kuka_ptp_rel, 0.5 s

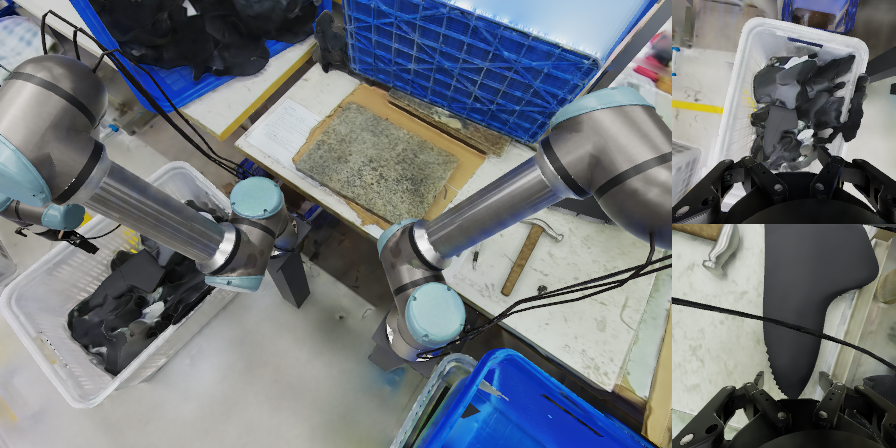R joints 50 -52 86 -123 -90 34, 607 -567 20, -1 0 -100, 96 28 -1, 87. L joints 201 -56 113 -147 -90 -74, -324 694 -72, 0 0 -100, 9 -100 0, 88. Camera -226 -145 954, 34 23 -91, 57 -82 0

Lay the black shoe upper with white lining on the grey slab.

R: PTP_REL {A1 -0.02, A2 0.02, A3 0.16, A4 -0.28, A5 0.06, A6 -0.03}
R: GRIP(47.6)
